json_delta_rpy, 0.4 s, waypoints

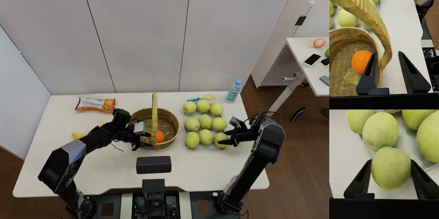R 289 -343 54, 20 77 -61, 80 -49 -35, 69. L 235 14 156, -2 -87 -50, -100 2 0, 41. Camera -137 -23 941, 57 -3 -82, -4 -100 1

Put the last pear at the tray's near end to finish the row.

{"right": {"position": {"x": -7.5, "y": -21.1, "z": 23.8}, "rotation": {"roll": 0.2, "pitch": 0.3, "yaw": -0.5}, "grip": 0.79}, "left": {"position": {"x": -3.9, "y": 26.3, "z": 16.1}, "rotation": {"roll": 0.0, "pitch": -0.2, "yaw": 4.1}, "grip": 0.54}}
